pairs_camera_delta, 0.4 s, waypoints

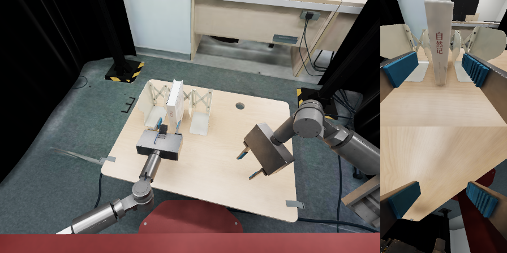R 208 147 667, -31 63 71, 39 77 -51, 74. L -82 -15 731, 18 -64 75, 98 15 -10, 71. Base. Head 0 56. Camera 748, 0 -55 -83

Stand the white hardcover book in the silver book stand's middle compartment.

done
